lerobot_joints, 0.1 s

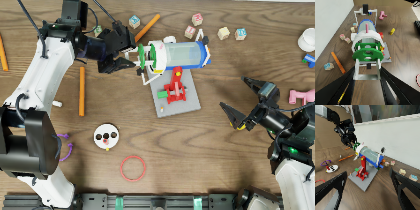R joints -22 61 21 22 -69 -18, 288 -193 220, 67 74 -12, 74 -67 2, 92. L joints -5 108 88 -49 50 67, 405 87 189, 17 -77 -61, -98 -17 -4, 50. Camera 40 33 856, 32 -3 -95, 0 -100 4
{"right_j1.pos": -21.9, "right_j2.pos": 60.5, "right_j3.pos": 21.2, "right_j4.pos": 21.9, "right_j5.pos": -68.6, "right_j6.pos": -17.6, "right_grip.pos": 91, "left_j1.pos": -5.1, "left_j2.pos": 107.8, "left_j3.pos": 87.6, "left_j4.pos": -48.9, "left_j5.pos": 49.5, "left_j6.pos": 66.7, "left_grip.pos": 49}

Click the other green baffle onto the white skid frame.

{"right_j1.pos": -21.9, "right_j2.pos": 60.5, "right_j3.pos": 21.2, "right_j4.pos": 21.9, "right_j5.pos": -68.6, "right_j6.pos": -17.6, "right_grip.pos": 92, "left_j1.pos": -5.1, "left_j2.pos": 109.6, "left_j3.pos": 87.5, "left_j4.pos": -49.0, "left_j5.pos": 51.1, "left_j6.pos": 66.1, "left_grip.pos": 8}
